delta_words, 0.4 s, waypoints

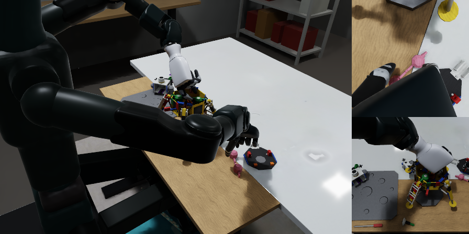R 200 697 761, -18 96 22, 66 -5 75, 49, tips -27 45 215, -21 108 209, -28 67 143, -46 80 131, -69 90 130. L 64 542 882, 49 87 -7, -27 7 -96, 38, tips 6 64 219, 1 121 214, 16 74 153, 34 84 140, 58 94 142. Camera 747, 0 58 81, 100 1 0

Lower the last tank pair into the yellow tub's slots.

R right 9 down 6 away 11 tipnear 2 open 8t500501500i500500500m500500500 L left 1 up 7 away 2 ccw 1 open 8t500500500i500499500
